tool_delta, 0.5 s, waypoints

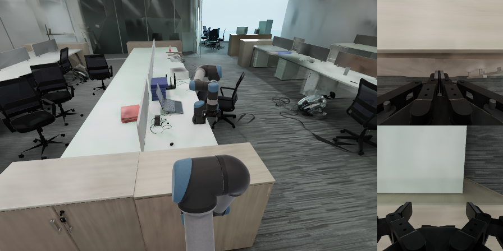R 175 750 1272, 0 100 0, 99 0 13, 85. L -28 962 707, -6 91 42, 99 0 14, 1. Camera 1342, 0 53 85, 100 0 0

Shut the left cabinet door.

R500500500500500500501 L484521415500500500540
